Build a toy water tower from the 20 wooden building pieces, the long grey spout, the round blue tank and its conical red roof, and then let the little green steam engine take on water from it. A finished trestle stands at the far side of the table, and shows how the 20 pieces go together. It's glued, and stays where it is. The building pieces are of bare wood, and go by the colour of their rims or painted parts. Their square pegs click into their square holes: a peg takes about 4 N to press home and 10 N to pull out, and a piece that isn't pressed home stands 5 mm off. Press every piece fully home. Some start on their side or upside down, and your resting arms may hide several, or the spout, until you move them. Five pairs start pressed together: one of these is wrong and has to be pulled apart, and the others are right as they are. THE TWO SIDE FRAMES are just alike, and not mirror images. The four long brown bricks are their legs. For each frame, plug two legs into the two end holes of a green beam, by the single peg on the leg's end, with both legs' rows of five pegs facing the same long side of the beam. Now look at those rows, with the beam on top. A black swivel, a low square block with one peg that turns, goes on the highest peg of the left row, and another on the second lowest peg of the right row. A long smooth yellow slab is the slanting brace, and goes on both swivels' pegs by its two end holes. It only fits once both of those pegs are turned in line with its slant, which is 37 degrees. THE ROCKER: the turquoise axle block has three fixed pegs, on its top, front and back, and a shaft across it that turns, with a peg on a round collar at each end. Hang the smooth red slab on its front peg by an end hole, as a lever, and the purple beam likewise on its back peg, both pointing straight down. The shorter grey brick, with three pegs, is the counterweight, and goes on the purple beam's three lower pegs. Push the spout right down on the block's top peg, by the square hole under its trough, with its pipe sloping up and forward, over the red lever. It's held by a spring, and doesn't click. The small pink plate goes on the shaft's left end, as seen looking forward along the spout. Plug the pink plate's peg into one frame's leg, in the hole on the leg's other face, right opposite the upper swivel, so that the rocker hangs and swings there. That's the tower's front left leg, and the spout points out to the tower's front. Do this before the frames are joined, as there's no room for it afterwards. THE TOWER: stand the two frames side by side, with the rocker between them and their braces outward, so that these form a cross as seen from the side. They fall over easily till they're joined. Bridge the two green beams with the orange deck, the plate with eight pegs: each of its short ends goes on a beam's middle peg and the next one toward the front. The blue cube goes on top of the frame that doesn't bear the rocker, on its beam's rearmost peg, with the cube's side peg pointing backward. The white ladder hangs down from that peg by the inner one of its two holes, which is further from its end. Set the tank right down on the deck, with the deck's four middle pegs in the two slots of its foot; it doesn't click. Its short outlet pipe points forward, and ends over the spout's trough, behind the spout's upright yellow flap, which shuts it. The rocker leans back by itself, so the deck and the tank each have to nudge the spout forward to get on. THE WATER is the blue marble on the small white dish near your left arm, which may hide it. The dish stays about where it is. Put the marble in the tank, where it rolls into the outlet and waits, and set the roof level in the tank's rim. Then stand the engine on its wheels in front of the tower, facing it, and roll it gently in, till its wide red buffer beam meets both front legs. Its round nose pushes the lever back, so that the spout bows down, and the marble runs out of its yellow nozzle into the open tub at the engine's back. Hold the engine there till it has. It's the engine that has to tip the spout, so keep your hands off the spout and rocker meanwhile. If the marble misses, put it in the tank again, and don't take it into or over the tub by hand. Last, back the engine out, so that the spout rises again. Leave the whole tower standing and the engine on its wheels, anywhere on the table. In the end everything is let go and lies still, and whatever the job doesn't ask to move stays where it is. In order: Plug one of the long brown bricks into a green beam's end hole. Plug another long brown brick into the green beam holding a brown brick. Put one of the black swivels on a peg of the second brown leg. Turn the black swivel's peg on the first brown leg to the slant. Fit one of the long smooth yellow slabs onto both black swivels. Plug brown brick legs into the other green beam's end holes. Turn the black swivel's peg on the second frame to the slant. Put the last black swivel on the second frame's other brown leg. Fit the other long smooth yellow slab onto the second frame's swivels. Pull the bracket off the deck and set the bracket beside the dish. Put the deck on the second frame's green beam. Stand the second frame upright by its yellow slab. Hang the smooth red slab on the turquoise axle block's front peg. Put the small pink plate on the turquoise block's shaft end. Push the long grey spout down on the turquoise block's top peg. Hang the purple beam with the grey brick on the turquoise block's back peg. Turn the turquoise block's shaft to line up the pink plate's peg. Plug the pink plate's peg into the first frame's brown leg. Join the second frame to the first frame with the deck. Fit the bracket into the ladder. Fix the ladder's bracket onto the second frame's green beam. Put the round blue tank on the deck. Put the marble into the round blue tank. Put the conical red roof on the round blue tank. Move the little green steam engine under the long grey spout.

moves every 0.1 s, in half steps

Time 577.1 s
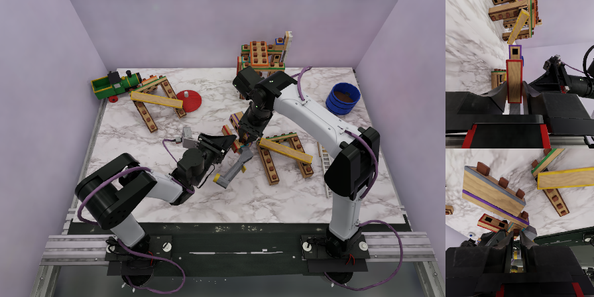C561 R518675355489598517586518452015 L509679361546510588520402501031

R498500503510456499500
R498500503512456501500
R498500503513454499500
R498500503513454499500
R498500503514454500500
